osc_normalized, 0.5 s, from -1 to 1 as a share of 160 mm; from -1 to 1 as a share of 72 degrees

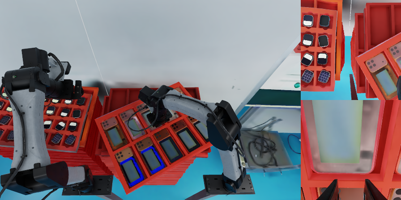R 262 -6 76, 1 0 -100, 51 -86 0, 28. L 285 350 314, 49 -2 -87, -2 -100 2, 98. Camera -120 39 873, 55 -1 -84, -1 -100 0

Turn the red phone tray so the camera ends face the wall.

[-0.001, -0.001, -0.001, -0.002, 0.007, 0.827, 0.44, 0.000, 0.000, 0.000, 0.000, 0.000, 0.000, -1.00]
